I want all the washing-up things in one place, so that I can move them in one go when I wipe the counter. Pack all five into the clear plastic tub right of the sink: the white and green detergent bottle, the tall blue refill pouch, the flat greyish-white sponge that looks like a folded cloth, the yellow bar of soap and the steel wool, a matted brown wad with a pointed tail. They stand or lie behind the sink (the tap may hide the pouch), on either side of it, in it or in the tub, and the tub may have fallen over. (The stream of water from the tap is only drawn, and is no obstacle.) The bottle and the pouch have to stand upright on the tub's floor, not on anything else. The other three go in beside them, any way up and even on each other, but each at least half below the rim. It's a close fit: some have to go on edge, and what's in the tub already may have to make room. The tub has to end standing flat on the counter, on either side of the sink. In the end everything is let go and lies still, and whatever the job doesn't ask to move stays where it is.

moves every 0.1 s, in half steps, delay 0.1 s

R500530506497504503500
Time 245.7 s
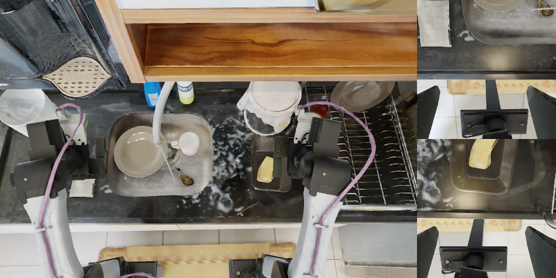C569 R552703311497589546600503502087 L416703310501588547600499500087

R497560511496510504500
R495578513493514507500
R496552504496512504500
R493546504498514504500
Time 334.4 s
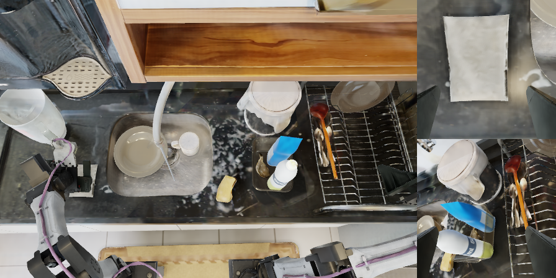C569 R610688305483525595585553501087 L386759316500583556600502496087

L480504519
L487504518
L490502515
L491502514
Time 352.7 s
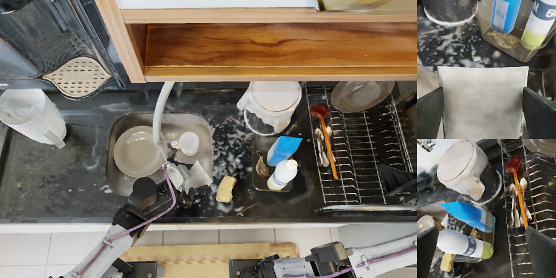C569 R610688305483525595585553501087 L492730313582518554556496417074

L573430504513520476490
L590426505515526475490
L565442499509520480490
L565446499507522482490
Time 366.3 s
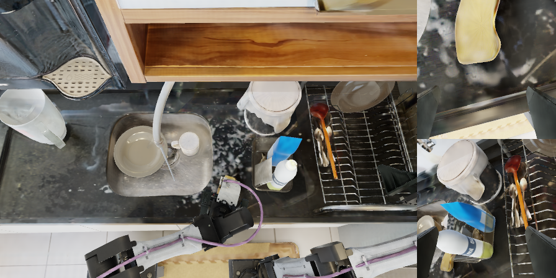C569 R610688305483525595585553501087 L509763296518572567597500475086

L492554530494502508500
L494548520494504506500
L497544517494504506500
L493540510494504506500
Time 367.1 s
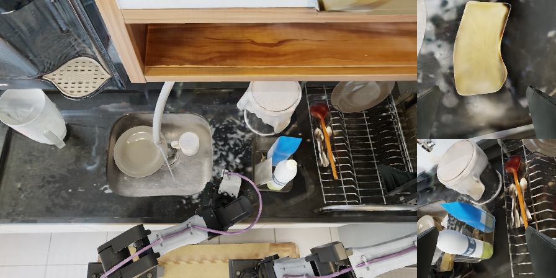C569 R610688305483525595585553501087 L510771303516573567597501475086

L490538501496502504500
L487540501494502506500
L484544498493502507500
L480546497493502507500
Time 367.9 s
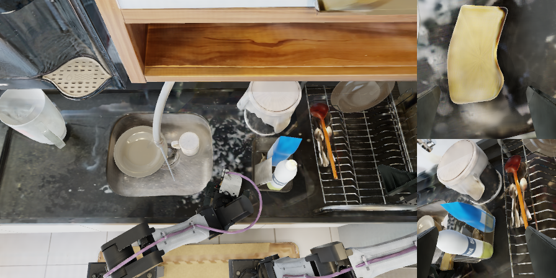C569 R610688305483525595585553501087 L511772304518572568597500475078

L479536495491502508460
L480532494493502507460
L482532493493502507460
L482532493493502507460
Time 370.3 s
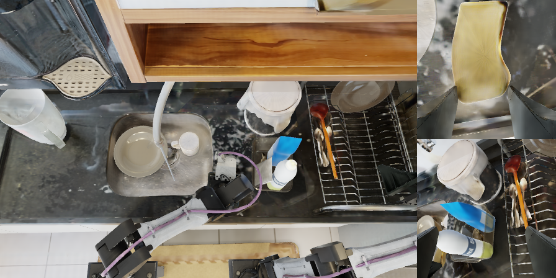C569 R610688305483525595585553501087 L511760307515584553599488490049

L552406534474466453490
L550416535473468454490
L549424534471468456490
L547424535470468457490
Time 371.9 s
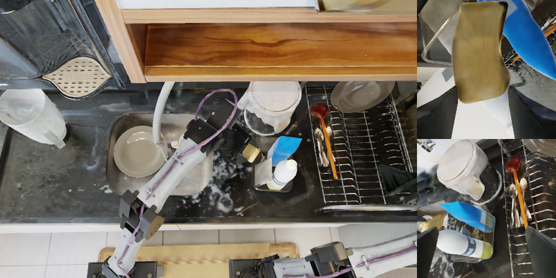C569 R610688305483525595585553501087 L529730329553583514558452565049

L543458519456480462490
L542468521457480467490
L538474516458482471490
L531474512465486475490
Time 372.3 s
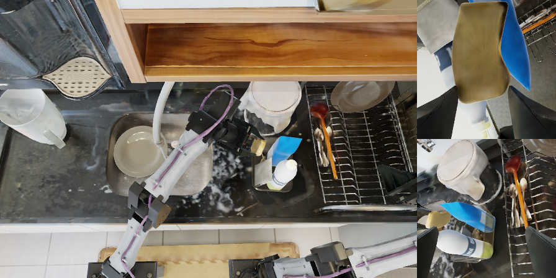C569 R610688305483525595585553501087 L535729335565576503542461582049

L524474508472488480490
L521472505478490483490
L518470505482492484490
L517472506483492486490
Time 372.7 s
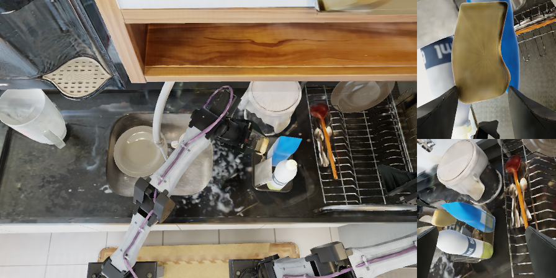C569 R610688305483525595585553501087 L538732337569573497534471590049

L515474507483492486490
L515476507483492486490
L513474505488494487490
L511468500493496487490
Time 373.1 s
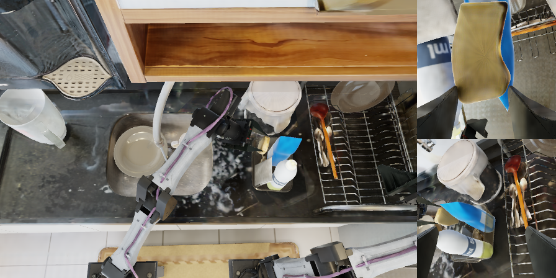C569 R610688305483525595585553501087 L539733338570571494530477593049

L511464500497498489490
L507464499497500489490
L507466496497500491490
L506466497499500490490
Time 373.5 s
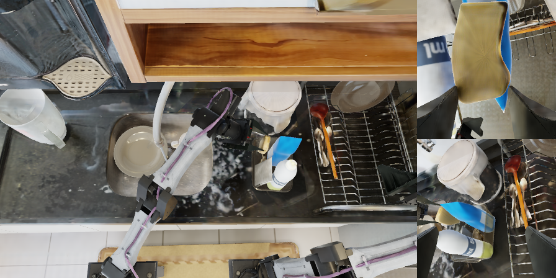C569 R610688305483525595585553501087 L540733339571570494528479594049

L506472497500500492490
L503480497
L500486497
L500488497
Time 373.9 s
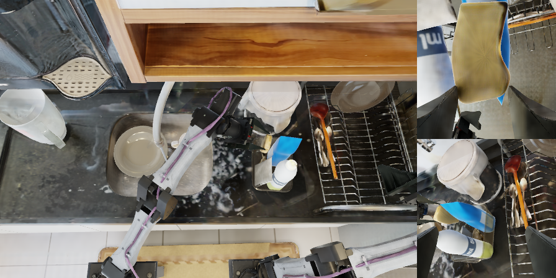C569 R610688305483525595585553501087 L541731338574567493527480594049

L499488499
L499490499
L499490499
L499490499
L499490499
L499490499
L499492499
L499492499
L499492499
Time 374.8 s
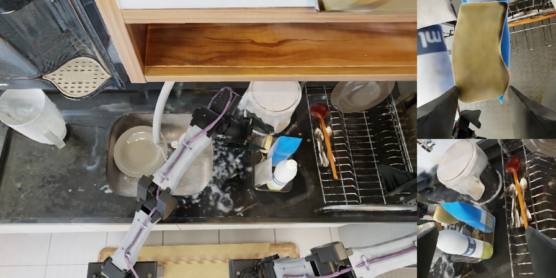C569 R610688305483525595585553501087 L541730338574567493527480594049

hold
hold
hold
hold
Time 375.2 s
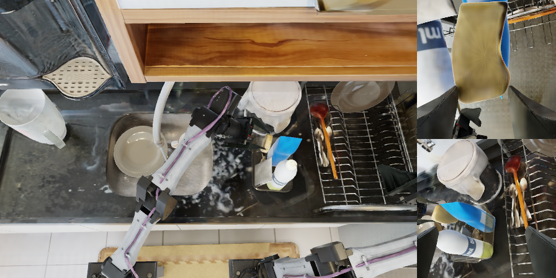C569 R610688305483525595585553501087 L541729338574567493527479594049

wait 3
L500524503505498509490
L500546506512494516490
L498566507512492516490
L497570503511494514490
L500552494505498511490
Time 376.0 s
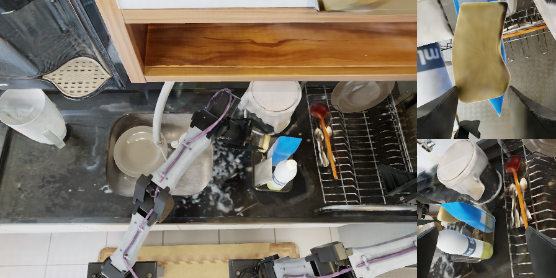C569 R610688305483525595585553501087 L540735340572569498525476594049

L503546492503500509490
L507536493
L506536492
L506532492
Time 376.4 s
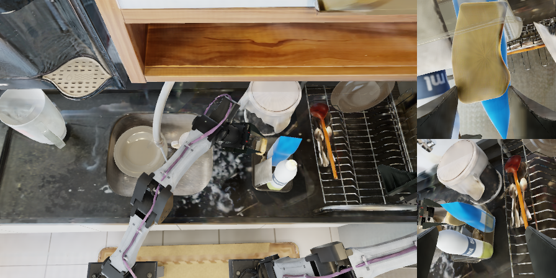C569 R610688305483525595585553501087 L539744340570572500525476594049

L504520493
L506514494
L506512494
L506516494
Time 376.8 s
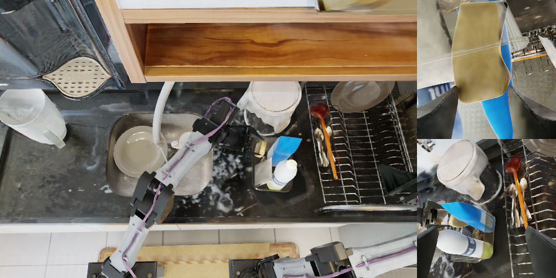C569 R610688305483525595585553501087 L539748340569572500525477594049

L504518496
L504520496
L504516496
L504512496
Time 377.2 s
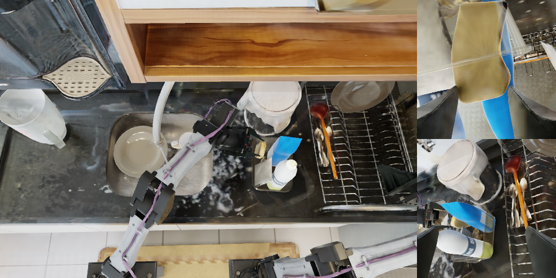C569 R610688305483525595585553501087 L539750340570572500525476594049

L506506497
L506504497
L506502497
L504502499
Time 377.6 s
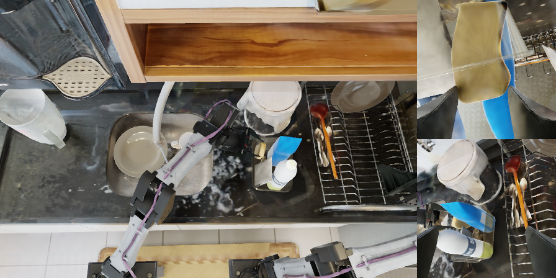C569 R610688305483525595585553501087 L539751339569572500525476594049

L504502499
hold
hold
hold
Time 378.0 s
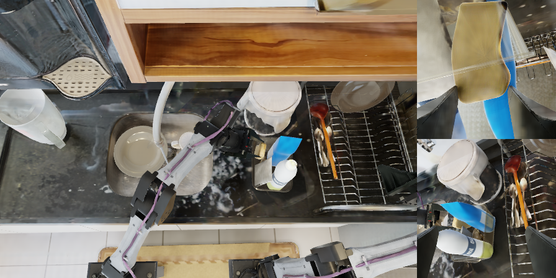C569 R610688305483525595585553501087 L540751339568573500526476594049

hold
L501498501501500499517
L501498501500500497517
L500500500499500499515
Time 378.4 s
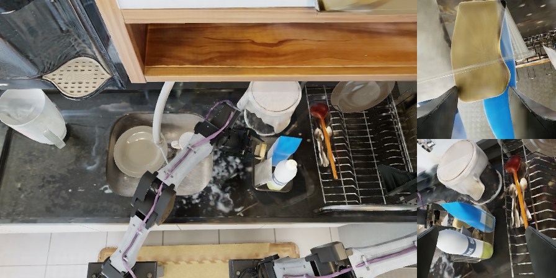C569 R610688305483525595585553501087 L540751339569573501526475593050

L497502497
L497502497
L497502497
L497502497
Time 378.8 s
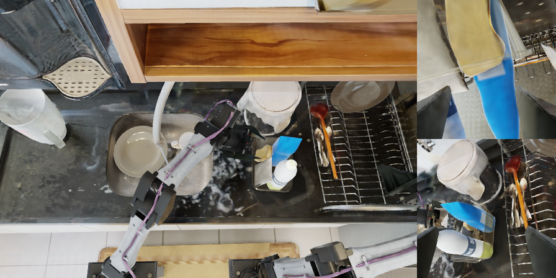C569 R610688305483525595585553501087 L540751340569572501525474593065

L473474495
L449446493499500501500
L441436479508506506510
L441440476518508507510
L451464472518510510506
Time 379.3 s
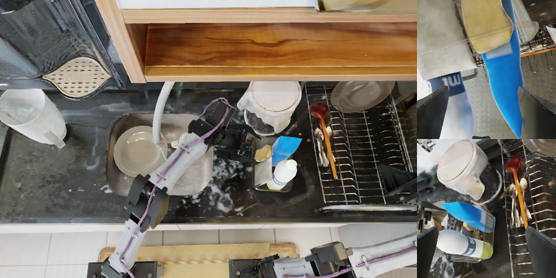C569 R610688305483525595585553501087 L535744337568573499527476593069

L460492472517510514513
L467512477514510517513
L471518481512508516507
L475516485514506514500
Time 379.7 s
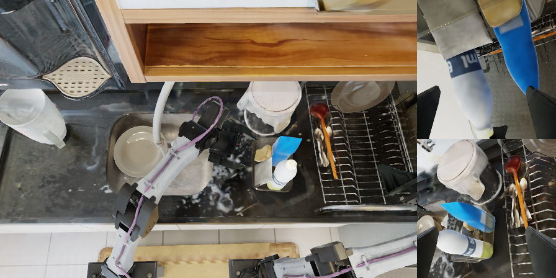C569 R610688305483525595585553501087 L529736331566575502534469589086

L479514487512504513500
L483510488511504512500
L486512488508504511500
L486514488508504511500
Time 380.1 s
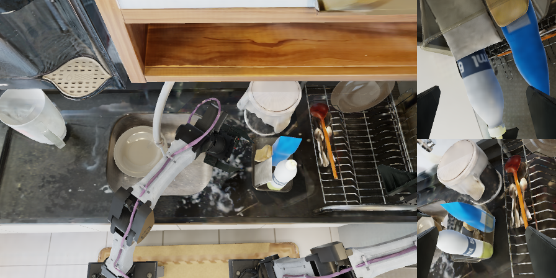C569 R610688305483525595585553501087 L526735328563577504537465586086

L485514487507504513500
L489516491505502511500
L492516497505502509500
L494518500504500507500
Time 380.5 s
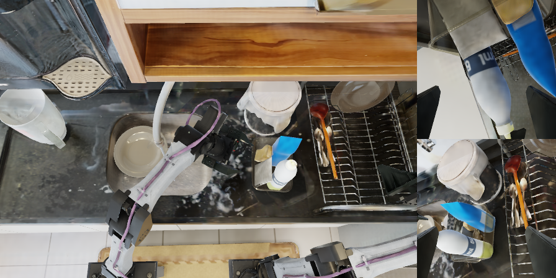C569 R610688305483525595585553501087 L525735326561579505540464584086

L494520500501500507500
L496518501501498507500
L497516503
L497514503
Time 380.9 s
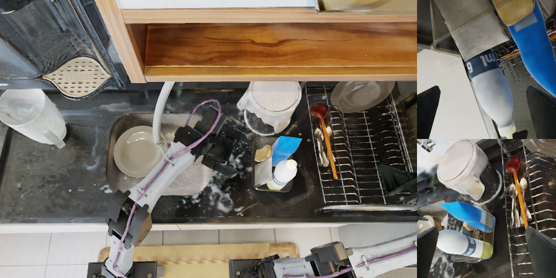C569 R610688305483525595585553501087 L524735326560579505540464584086

L499510501
L499508501
L500506500
L500504500
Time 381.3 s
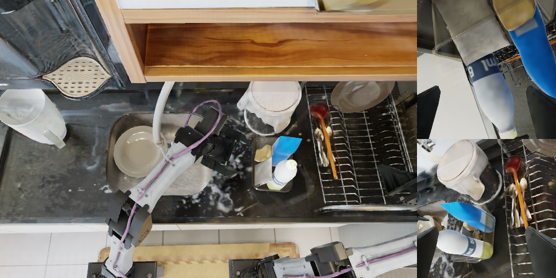C569 R610688305483525595585553501087 L524736326559581506541464584086

L500504500
L500504500
hold
hold
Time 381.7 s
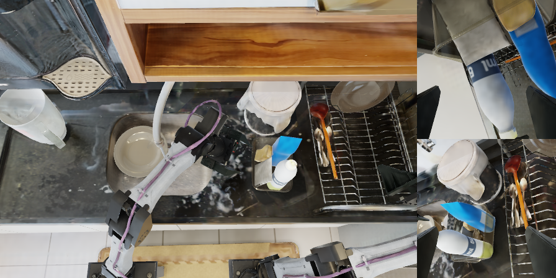C569 R610688305483525595585553501087 L524736326559581506541464584086

hold
hold
hold
hold
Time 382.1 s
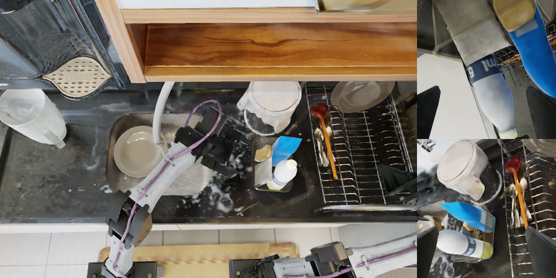C569 R610688305483525595585553501087 L524736326558581506541464584086

hold
hold
hold
hold
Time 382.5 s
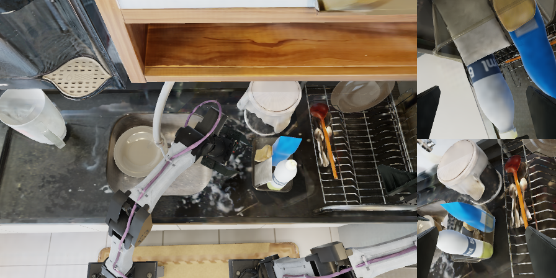C569 R610688305483525595585553501087 L524736326558581506541464584086

done
